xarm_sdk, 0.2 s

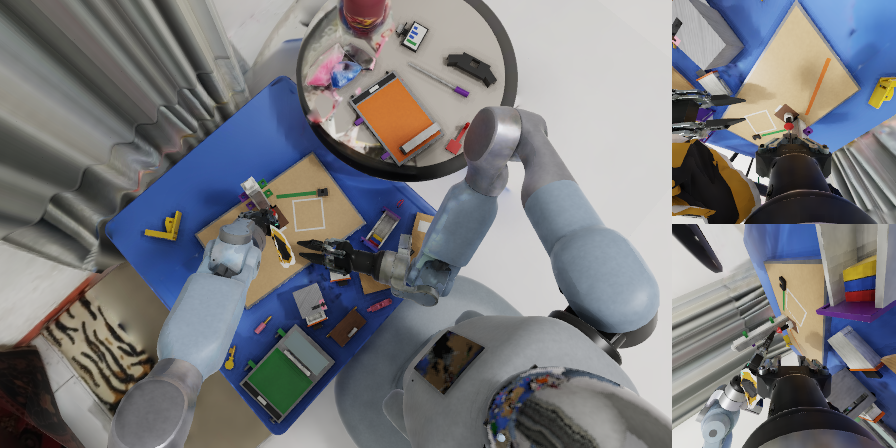R 409 6 91, 85 49 -21, -41 34 -85, 39. L 528 -4 86, 24 -41 -88, 86 51 -1, 6. Camera 267 52 1304, 10 -11 -99, -73 -69 0
right.set_servo_cartesian([409.3, 6.2, 90.7, -104.2, 29.3, -67.2])
right.set_gripper_position(319)
left.set_servo_cartesian([528.2, -4.4, 86.0, -179.6, 28.5, 120.6])
left.set_gripper_position(46)

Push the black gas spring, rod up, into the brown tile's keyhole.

right.set_servo_cartesian([409.1, 6.3, 90.8, -104.2, 29.4, -67.2])
left.set_servo_cartesian([529.2, -4.3, 86.0, -179.6, 28.5, 120.1])
left.set_gripper_position(217)
